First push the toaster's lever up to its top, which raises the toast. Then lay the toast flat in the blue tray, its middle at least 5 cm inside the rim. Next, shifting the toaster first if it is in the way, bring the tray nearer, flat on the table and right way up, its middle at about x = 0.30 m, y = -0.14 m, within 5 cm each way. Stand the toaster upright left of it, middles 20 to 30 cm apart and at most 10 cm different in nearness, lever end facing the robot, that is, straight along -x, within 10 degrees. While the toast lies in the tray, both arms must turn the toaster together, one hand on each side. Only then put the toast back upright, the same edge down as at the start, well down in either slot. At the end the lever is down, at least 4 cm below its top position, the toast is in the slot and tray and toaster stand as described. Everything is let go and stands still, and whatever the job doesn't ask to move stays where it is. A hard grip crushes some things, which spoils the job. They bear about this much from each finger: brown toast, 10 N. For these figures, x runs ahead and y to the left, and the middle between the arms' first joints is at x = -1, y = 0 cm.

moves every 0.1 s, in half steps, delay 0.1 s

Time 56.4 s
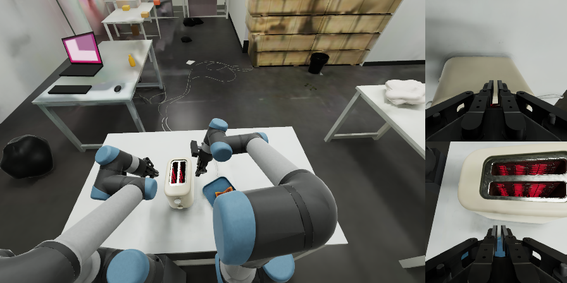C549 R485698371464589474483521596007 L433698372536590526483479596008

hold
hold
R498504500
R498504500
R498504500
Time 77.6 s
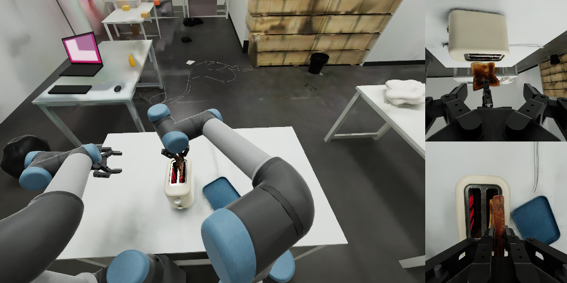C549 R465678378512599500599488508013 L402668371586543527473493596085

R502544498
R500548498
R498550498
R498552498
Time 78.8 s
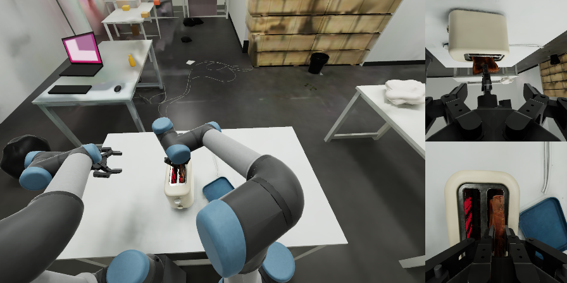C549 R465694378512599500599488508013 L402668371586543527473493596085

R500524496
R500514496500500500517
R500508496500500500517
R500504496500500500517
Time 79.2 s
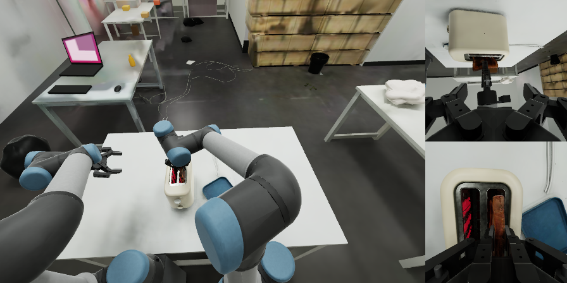C549 R465697378512599500599488508014 L402668371586543527473493596085

R498502498500500500516
R498466498
R498430500
R500422498500500498500
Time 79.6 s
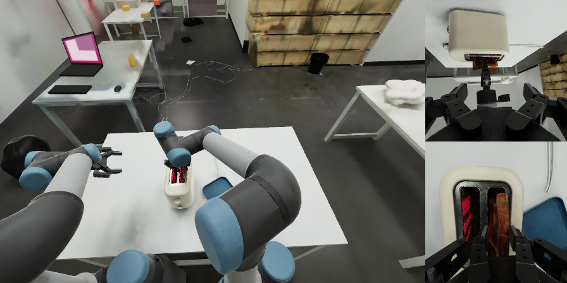C549 R465697377512599500599488508030 L402668371586543527473493596085

R500422498
R499434492506500494500
R499444488511500493500
R496446470519498483477
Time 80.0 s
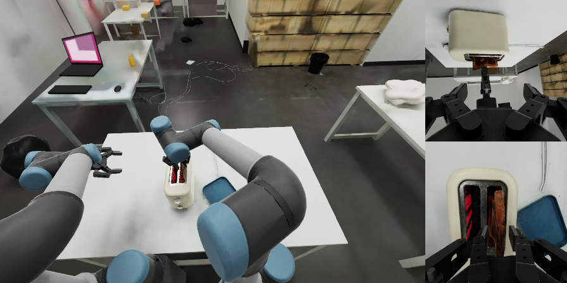C549 R465690376513599500599487508030 L402668371586543527473493596085

R495444456528496476477
R494440441534496470477
R495438431538494464490
R498450446530496472492
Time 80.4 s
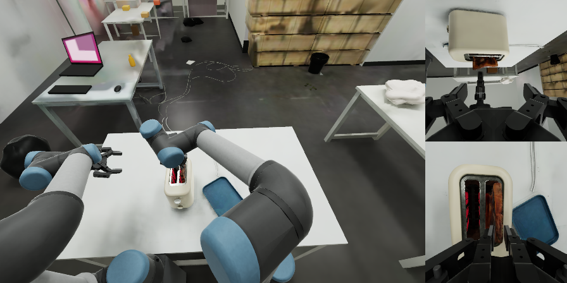C549 R464685372522597509597477508011 L402668371586543527473493596085

R499462462521498481500
R499474480513498491500
R501482490506500496500
R502486496
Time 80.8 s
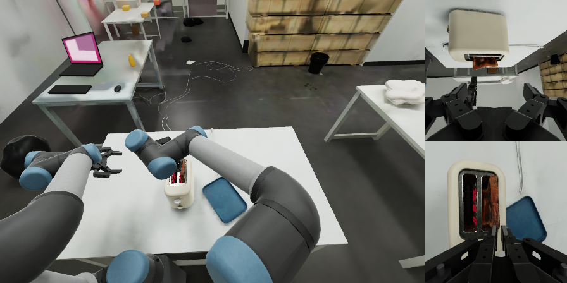C549 R464681366531593519594467506007 L402668371586543527473493596085

R502488498
R502490498
R502492500
R500494502
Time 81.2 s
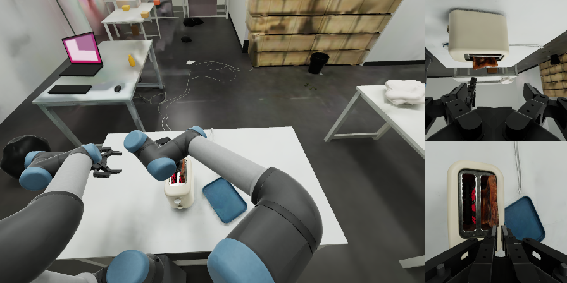C549 R464679366531593520594467506007 L402668371586543527473493596085

hold
hold
hold
hold
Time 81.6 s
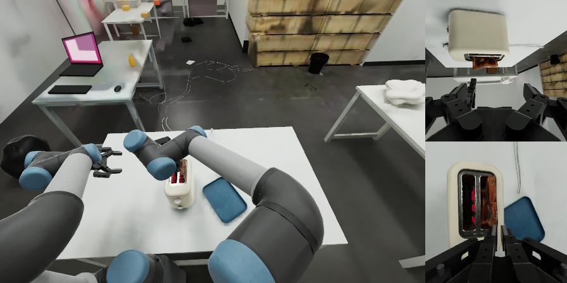C549 R464679366531593520594467506007 L402668371586543527473493596085

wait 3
R491524461502500496500
R474566376509498491500
R471604296515498485500
R476594312513498485500
R488588319515498487500
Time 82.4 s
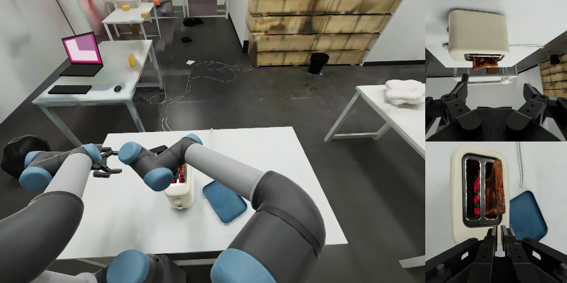C549 R461685355534591522593464505007 L402668371586543527473493596085

R498558376511498491500
R503538420506498494500
R503520454
R504510476
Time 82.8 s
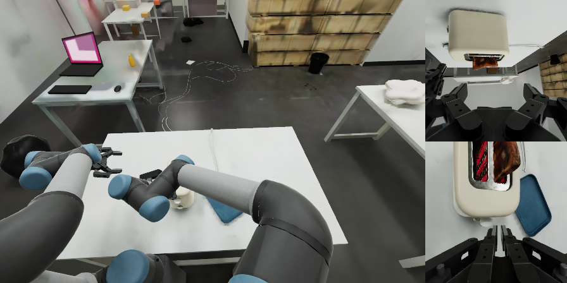C549 R460693338538589527592460504007 L402668371586543527473493596085

R503504486
R503502492
R502502494
hold
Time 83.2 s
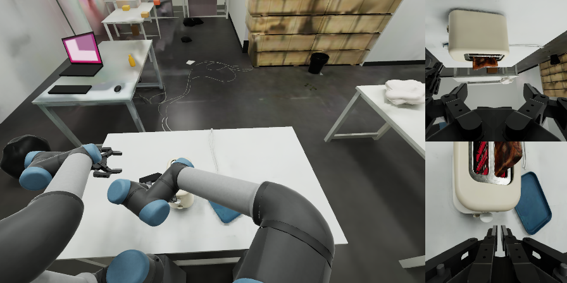C549 R460694336538588527591460504007 L402668371586543527473493596085

hold
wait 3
R500510506
R499522510
R501534514
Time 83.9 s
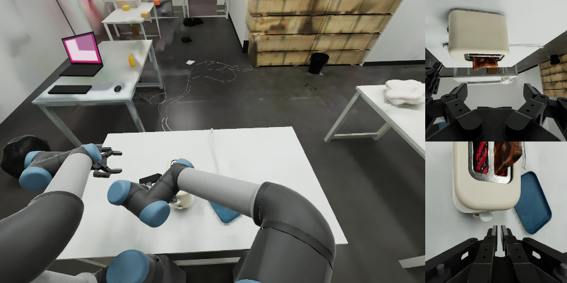C549 R460694335538588528591460504007 L402668371586543527473493596085

R501542516
R501548516
R501550516
R501552516
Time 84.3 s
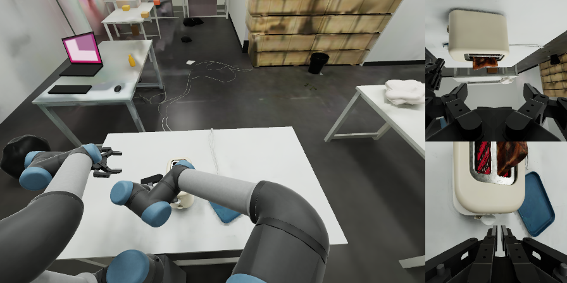C549 R460698337537588528592460504007 L402668371586543527473493596085

R501552512
R501554510
R502554506
R502556504
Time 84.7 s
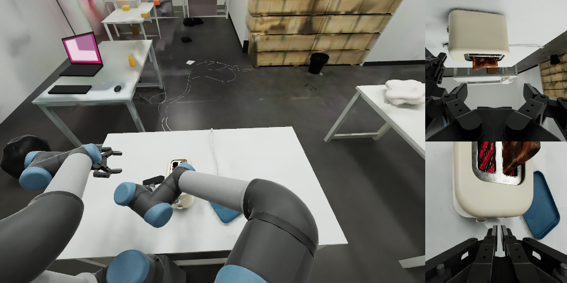C549 R460704338537588528592460504007 L402668371586543527473493596085

R502556502
R502556502
R502556502
R502556502
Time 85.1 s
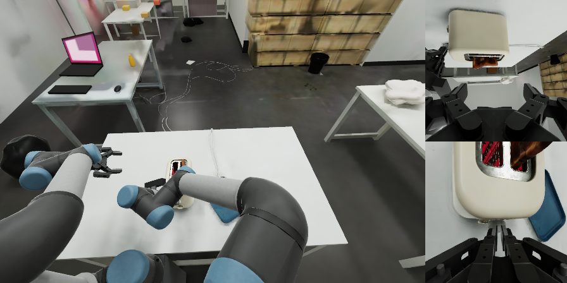C549 R460709339537588528592460504007 L402668371586543527473493596085

R502546502
R502546502
R504548502
R504548502
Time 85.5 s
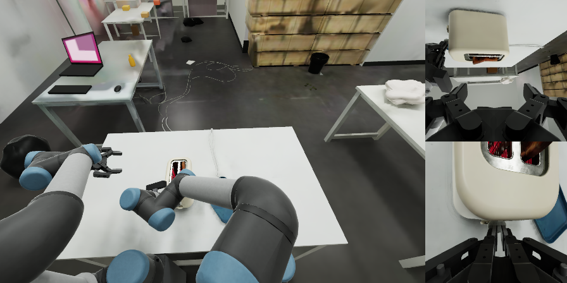C549 R460715339537588528592460504007 L402668371586543527473493596085

R504538502
R502528500
R502518500
R502512500
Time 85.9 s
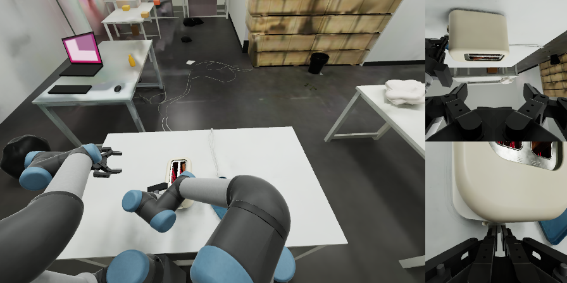C549 R460719339537588528592460504007 L402668371586543527473493596085

R503480488
R504448476
R504418476500500498540
R501394482500500500540
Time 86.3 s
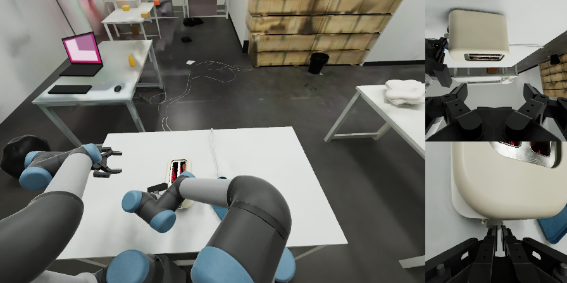C549 R461716337538588527591459504007 L402668371586543527473493596085

R499382490500500500540
R498374496500500500540
R496402498500500500528
R496430498502500500514
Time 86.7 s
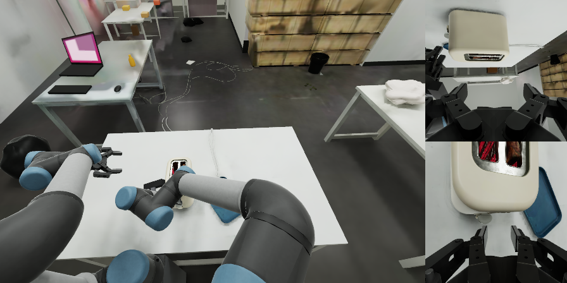C549 R461705336539588527591459504041 L402668371586543527473493596085

R498458500
R498476500
R498486500
R498490500
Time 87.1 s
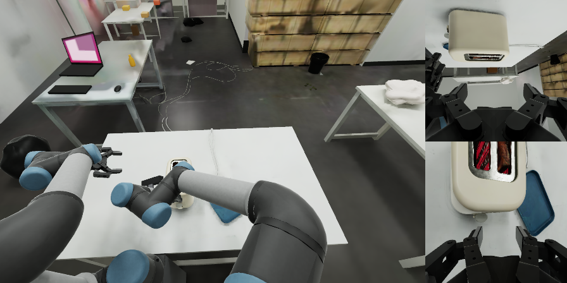C549 R461699336539588528591459504049 L402668371586543527473493596085

R496492500
R498496500
hold
hold
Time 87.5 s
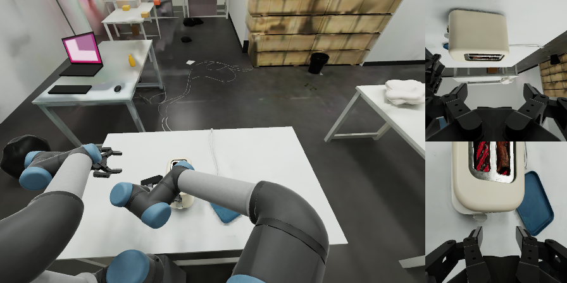C549 R461698336538588528591459504049 L402668371586543527473493596085

hold
hold
hold
hold
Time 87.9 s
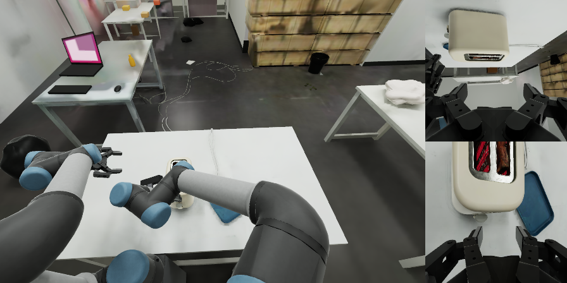C549 R460698336538588528591459504049 L402668371586543527473493596085

hold
hold
hold
hold
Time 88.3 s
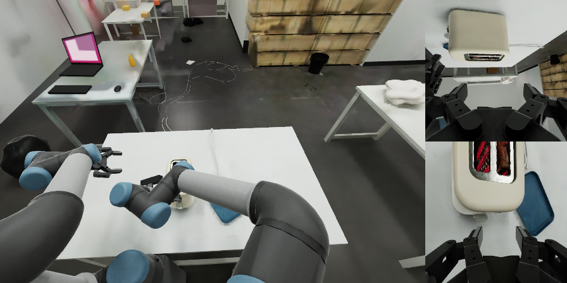C549 R460697336538588528591459504049 L402668371586543527473493596085

hold
hold
hold
hold
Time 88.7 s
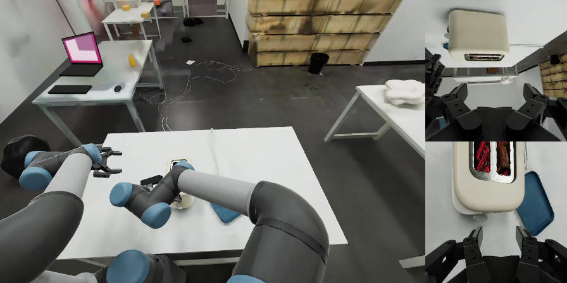C549 R460698336538588528591459504049 L402668371586543527473493596085

done
